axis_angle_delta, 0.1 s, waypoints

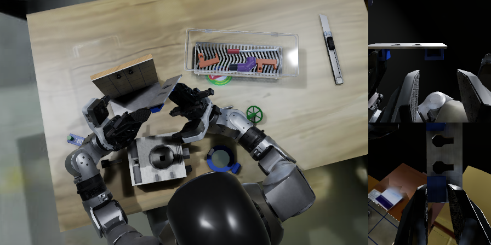R 283 -48 218, 49 37 79, -27 -79 54, 18. L 253 35 240, -8 -73 68, -47 63 62, 36. Camera 100 19 931, 15 -8 -99, -46 -89 0

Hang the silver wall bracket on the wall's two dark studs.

right position: 0.0 0.0 0.0; rotation: 0.41 -0.10 -0.91 0.4; gripper: 0.0
left position: 0.2 0.0 -0.4; rotation: 0.70 0.35 0.62 1.4
